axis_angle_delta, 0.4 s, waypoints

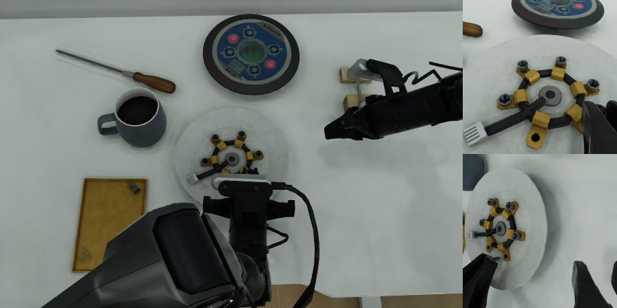R 389 -184 88, 16 64 -76, 27 -76 -59, 26. L 318 -28 72, 90 -11 -42, -11 -99 3, 12. Camera 8 34 863, 41 -4 -91, -5 -100 2

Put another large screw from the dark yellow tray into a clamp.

right position: 0.0 0.0 0.0; rotation: -0.54 -0.84 0.04 0.1; gripper: 2.6
left position: 0.0 -0.2 -0.4; rotation: 0.19 -0.97 0.12 2.5; gripper: 0.0
